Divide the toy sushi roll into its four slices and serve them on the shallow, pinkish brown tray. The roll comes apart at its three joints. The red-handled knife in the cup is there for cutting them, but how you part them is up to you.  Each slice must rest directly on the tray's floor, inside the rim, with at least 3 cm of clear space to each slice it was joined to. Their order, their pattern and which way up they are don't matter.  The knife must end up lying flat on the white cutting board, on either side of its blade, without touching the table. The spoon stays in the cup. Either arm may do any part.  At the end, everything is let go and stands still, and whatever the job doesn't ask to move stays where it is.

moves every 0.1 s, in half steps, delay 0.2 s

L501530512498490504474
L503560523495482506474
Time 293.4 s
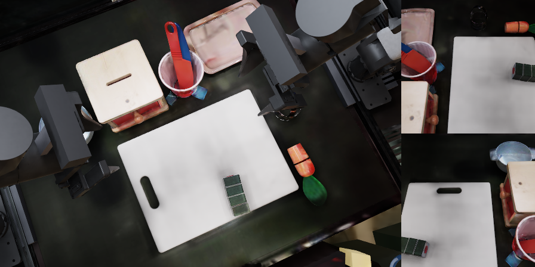C579 R520623291432566468458501591072 L461625268567567532543500410067

L518584552497462503487
L528610574495444502508
L540606601497424492500
L544592618500410480500
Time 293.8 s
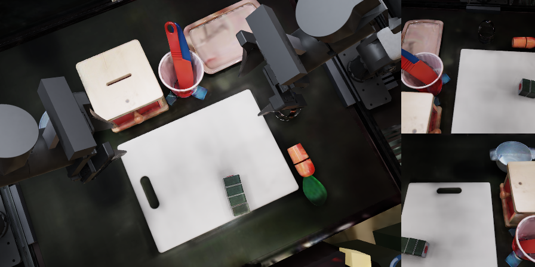C579 R520623291432566468458501591072 L468628275568560542554499416049

L541576628503402473500
L533572631503398469500
L518566617502404470500
L509542607506410468500
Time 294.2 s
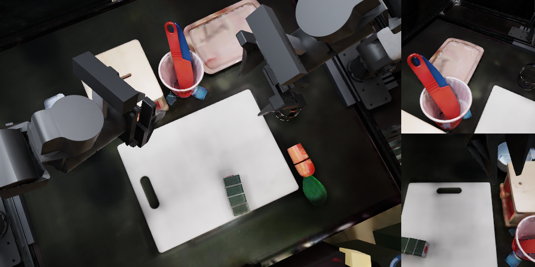C579 R520623291432566468458501591072 L481637294553547571583489445048

L497514580507426470500
L489504559507442475500
L485506537503462484500
L488514521501478492500
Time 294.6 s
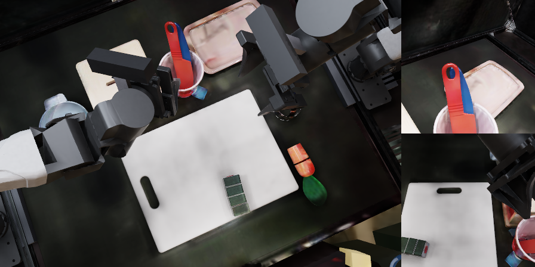C579 R520623291432566468458501591072 L483640307529538588595477478048

L492522514498488499500
L493524510499492502500
L496526509498494504500
L497528507498494505500
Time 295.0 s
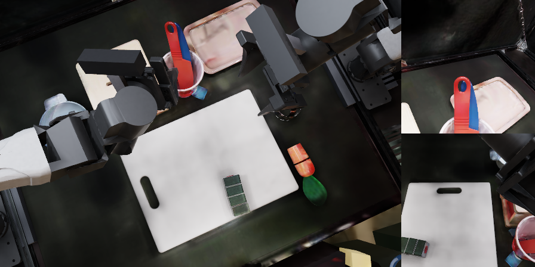C579 R520623291432566468458501591072 L483638309524535591595472485048

L498526505496496505500
L498516504
L499502502
hold
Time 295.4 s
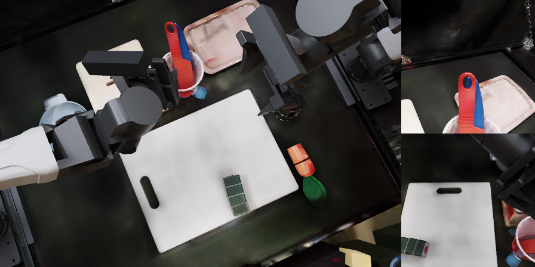C579 R520623291432566468458501591072 L482642310521536591596474488048

hold
hold
hold
L494522513502498505500
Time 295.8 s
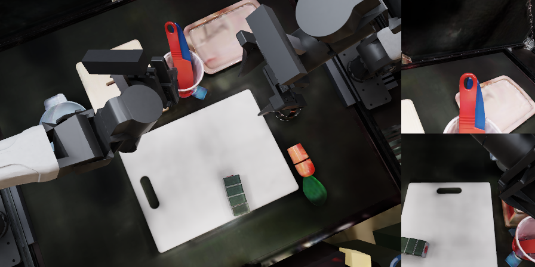C579 R520623291432566468458501591072 L482642310521536591596473488048

L488544527505496509500
L491542551516492509500
L487540564523490512500
L487528569529490513500
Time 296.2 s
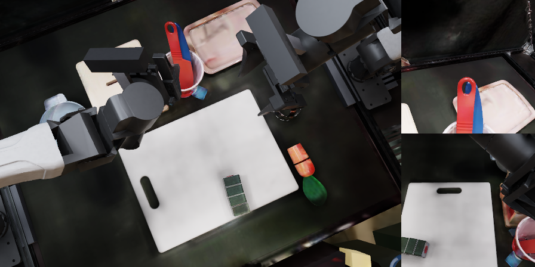C579 R520623291432566468458501591072 L485641317520528594594468489048

L485518568531490514500
L484518554525492518500
L486524542515496520500
L491528529507498518500
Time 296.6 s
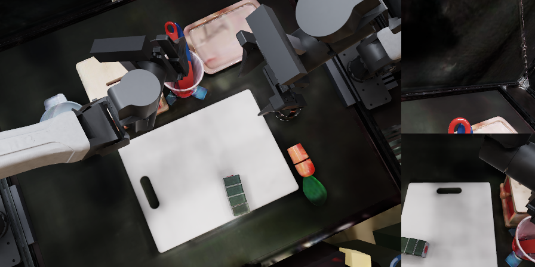C579 R520623291432566468458501591072 L486639328516511598593466489048

L499520522505502513500
L505510513503502508500
L507504508502504505500
L506502505500504504500
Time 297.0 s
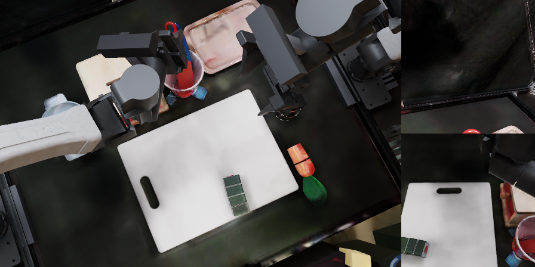C579 R520623291432566468458501591072 L485643332513509599595472490048

L504504502500504504500
L502506501
L502508501500504504500
L502508501500504504500
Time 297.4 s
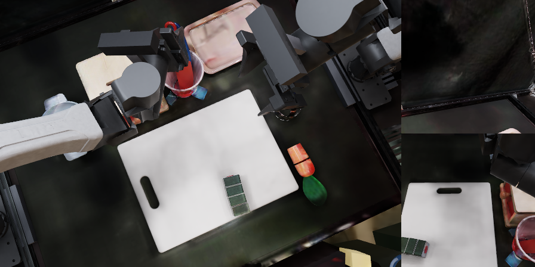C579 R520623291432566468458501591072 L485642333513508599595472490048

L502508501
L503506499
L501504498
hold
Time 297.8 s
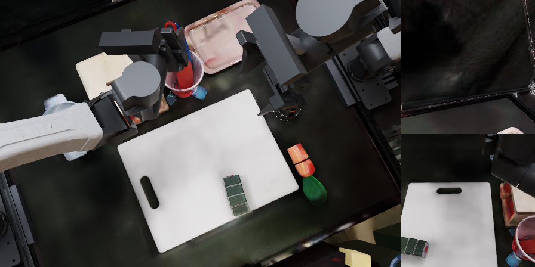C579 R520623291432566468458501591072 L485643333514509599596473488048

L499504497
L499504497
L498504499
L498504499
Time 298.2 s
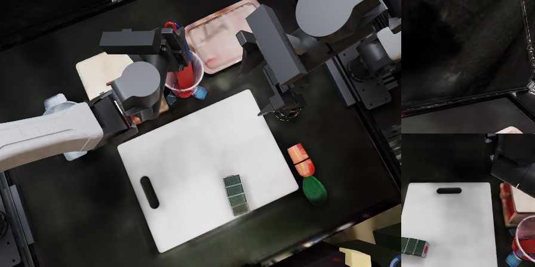C579 R520623291432566468458501591072 L485643333515508599596473488048

L498504499
L498506499
L498504499
L498504499
L498504499
L498504499
L498504499
L498504499
L498504499
L498504499
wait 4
L500500500500500500460
L500500500500500500460
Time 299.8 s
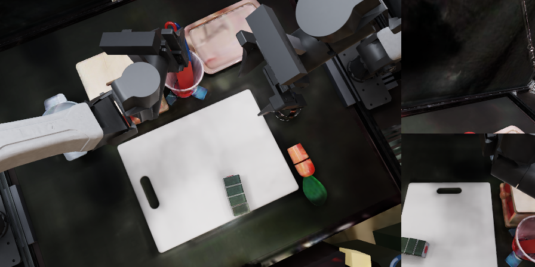C579 R520623291432566468458501591072 L485643333515509598596473488048

L500500500500500500467
L500500500500500500478
L500500500500500500478
L500500500500500500478
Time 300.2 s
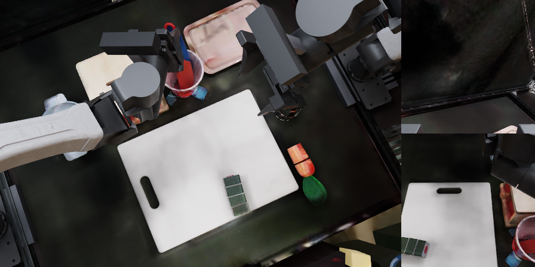C579 R520623291432566468458501591072 L485643333515509598596473488022

R495518476507488494500 L504452502505500494490
R491536452511474490500 L505406502508500486490
R486552424521450487500 L506356507512498483490
R488564409528432486500 L507308510514498478490
R494564396532416488500 L504276511515500476490
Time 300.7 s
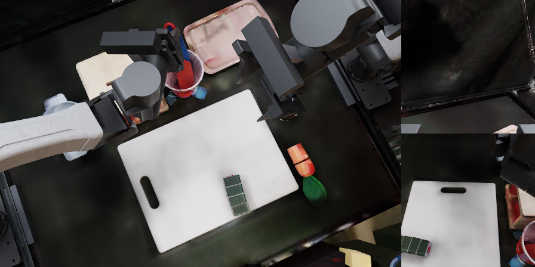C579 R518627284440571464446497584072 L486640333515511598596476488022

R498562392535406490500 L498266510514500478490
R503570392538398489500 L498266504513502482490
R504582394538396489500 L500274496512502483490
R503592401538396489500 L501328474501504487490
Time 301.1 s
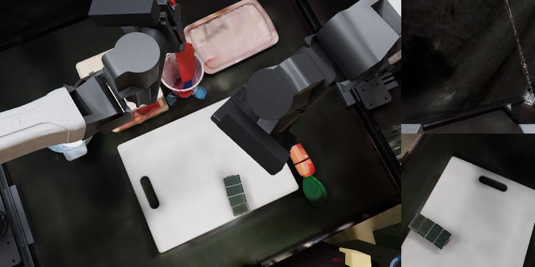C579 R518637267465583456414491550072 L487616335514510598596475489022

R502596407539396487500 L499376453493504490490
R499582423534404489500 L498452431480498491490
R496568435529410493500 L504500412472494490490
R501546463520430494500 L503534401465486484490
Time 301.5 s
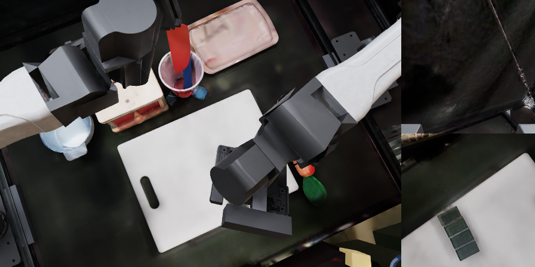C579 R519650255492593464400494507072 L485609332513521597598482491022

R506532483515446496500 L500548402464478477490
R507524494511466496500 L496564406463472475490
R504520495506480496500 L500584406463470475490
R505522494504488495500 L501598404460470478490
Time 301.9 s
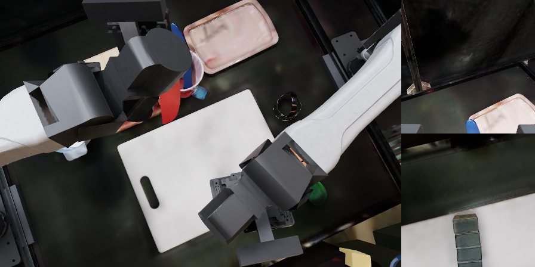C579 R519653251503596472403497478072 L481625313503546588600491501022

R506524496504492495500 L502608398456470480490
R508524497505494494500 L500616393453470483490
R508524497505496494500 L498626387451470487490
R508520497504496495500 L497628385448470488490
